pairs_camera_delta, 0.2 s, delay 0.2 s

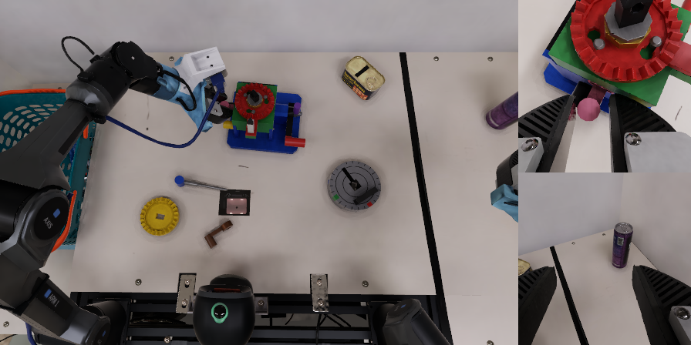R 397 -4 411, 40 -69 60, 90 41 -14, 68. L -78 -148 670, 55 6 83, 35 89 -30, 28. Camera 685, -1 -29 -96

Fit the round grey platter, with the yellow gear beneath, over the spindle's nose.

R: position x=+0 y=+0 z=+0 rotation rx=+0.0 ry=-0.1 rz=+0.1 grip=+1 | L: position x=-14 y=-11 z=-66 rotation rx=+5.0 ry=+0.6 rz=-1.0 grip=+1
